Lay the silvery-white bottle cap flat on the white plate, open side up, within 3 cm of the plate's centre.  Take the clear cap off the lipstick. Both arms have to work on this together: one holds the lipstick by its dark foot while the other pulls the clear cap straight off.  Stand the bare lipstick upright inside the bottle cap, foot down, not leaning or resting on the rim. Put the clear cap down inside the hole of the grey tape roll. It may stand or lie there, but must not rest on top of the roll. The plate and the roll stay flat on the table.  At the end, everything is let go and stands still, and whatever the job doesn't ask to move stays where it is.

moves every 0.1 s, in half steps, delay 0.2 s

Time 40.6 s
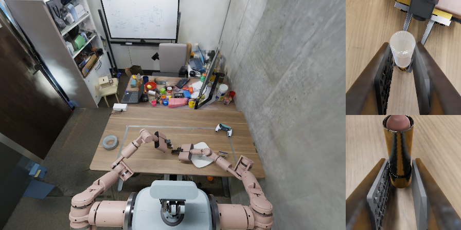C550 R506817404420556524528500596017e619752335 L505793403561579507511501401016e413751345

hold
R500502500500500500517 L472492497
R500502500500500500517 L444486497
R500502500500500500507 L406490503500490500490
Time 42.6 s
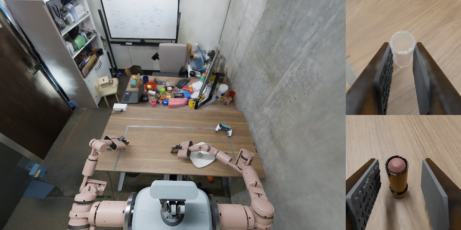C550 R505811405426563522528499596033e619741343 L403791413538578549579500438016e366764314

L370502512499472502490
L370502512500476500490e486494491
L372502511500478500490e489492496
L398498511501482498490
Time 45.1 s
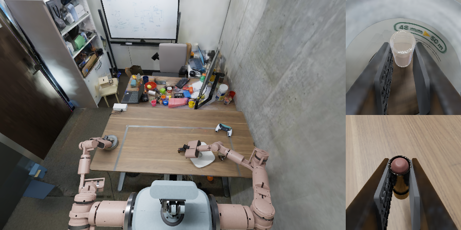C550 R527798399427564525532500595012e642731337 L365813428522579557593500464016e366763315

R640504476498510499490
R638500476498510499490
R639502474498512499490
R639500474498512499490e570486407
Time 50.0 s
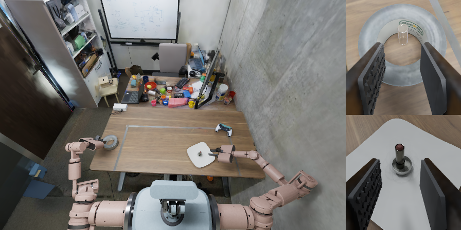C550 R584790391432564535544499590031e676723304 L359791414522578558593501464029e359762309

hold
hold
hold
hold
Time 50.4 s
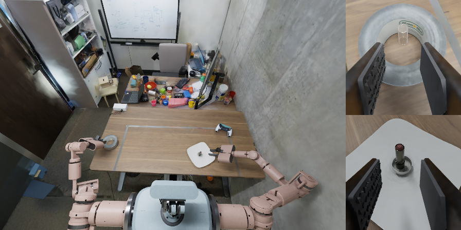C550 R584790391432564535544499590031e676723304 L359791414522578558593501464029e359762309

done
